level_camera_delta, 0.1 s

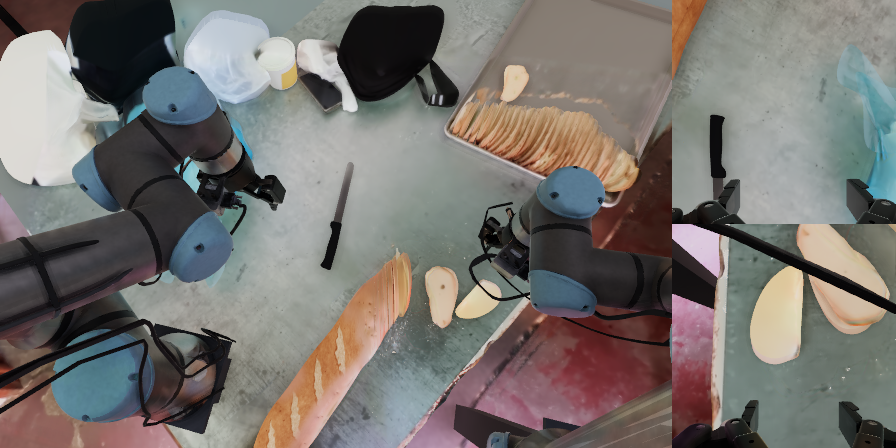R 262 801 227, -1 100 0, -73 0 68, 69. L -235 659 316, -1 100 0, -98 -1 22, 87. Camera 871, -10 92 37, 99 11 0

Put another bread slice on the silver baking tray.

R487515452500504500499 L500500500500500500501
